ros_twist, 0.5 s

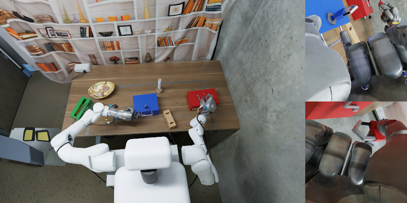R 501 -467 164, 79 -1 -62, -13 97 -18, 5, tips -49 -154 230, -49 -164 230, -27 -142 136, -6 -143 132, 16 -145 129. L 438 84 147, 70 -63 -34, -61 -78 17, 36, tips -51 146 227, -49 192 228, -21 153 128, 0 156 123, 20 157 118. Camera -143 -14 1345, 47 -3 -88, -8 -100 -1

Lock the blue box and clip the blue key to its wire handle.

right_twist: {linear: {x: 0.054, y: -0.009, z: -0.027}, angular: {x: 0.10, y: 0.20, z: 0.00}}
right_gripper: {position: 0.000}
right_thumb: {thumb_x: 0.000, thumb_y: 0.000, thumb_z: 0.000}
right_index: {index_x: 0.000, index_y: 0.000, index_z: 0.000}
right_middle: {middle_x: 0.000, middle_y: 0.000, middle_z: 0.000}
right_ring: {ring_x: 0.000, ring_y: 0.000, ring_z: 0.000}
right_little: {little_x: 0.000, little_y: 0.000, little_z: 0.000}
left_twist: {linear: {x: 0.019, y: -0.022, z: 0.006}, angular: {x: -0.15, y: -0.19, z: -0.16}}
left_gripper: {position: 0.038}
left_thumb: {thumb_x: 0.000, thumb_y: 0.000, thumb_z: 0.000}
left_index: {index_x: 0.000, index_y: 0.000, index_z: 0.000}
left_middle: {middle_x: 0.000, middle_y: 0.000, middle_z: 0.000}
left_ring: {ring_x: 0.000, ring_y: 0.000, ring_z: 0.000}
left_little: {little_x: 0.000, little_y: 0.000, little_z: 0.000}
